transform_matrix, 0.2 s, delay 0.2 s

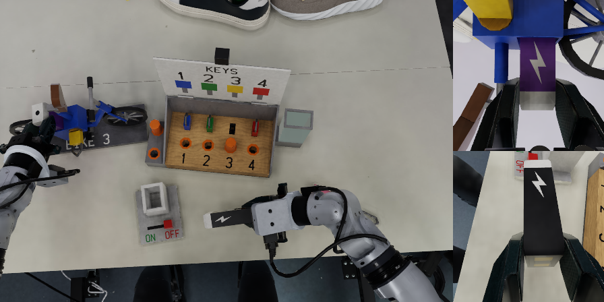R 217 -89 91, 4 77 -64, 97 12 20, 26. L 396 284 120, 87 -4 -49, -10 96 -27, 26. Camera 133 -46 835, 27 -1 -96, -3 -100 0
right matrix: -0.232 0.972 0.038 0.217 0.631 0.120 0.767 -0.089 0.741 0.202 -0.641 0.091; gripper: 0.026
left matrix: -0.476 -0.103 0.873 0.396 -0.286 0.957 -0.043 0.284 -0.831 -0.271 -0.485 0.120; gripper: 0.026

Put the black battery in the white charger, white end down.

right matrix: -0.477 0.878 0.046 0.217 0.696 0.345 0.630 -0.037 0.537 0.332 -0.775 0.117; gripper: 0.000
left matrix: -0.482 -0.100 0.871 0.396 -0.281 0.958 -0.046 0.281 -0.830 -0.267 -0.490 0.109; gripper: 0.000
